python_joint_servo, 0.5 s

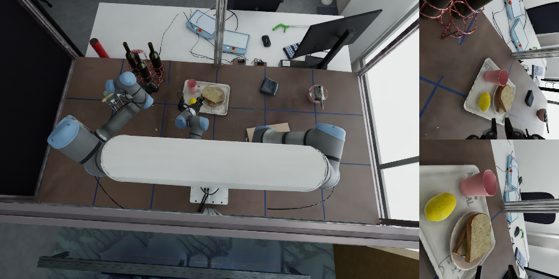R joints 18 -19 66 -109 46 18, 543 90 201, 75 -36 -55, 50 -23 84, 40. L joints -66 -113 -108 41 133 71, 568 393 283, 37 -65 -67, 33 -58 74, 17. Camera -143 13 1584, 28 1 -96, 5 -100 1
right.servo_j([0.307, -0.333, 1.143, -1.900, 0.803, 0.315])
right.gripper.move(0.040)
left.servo_j([-1.144, -1.966, -1.877, 0.710, 2.328, 1.238])
left.gripper.move(0.017)

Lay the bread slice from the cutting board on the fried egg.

finish()
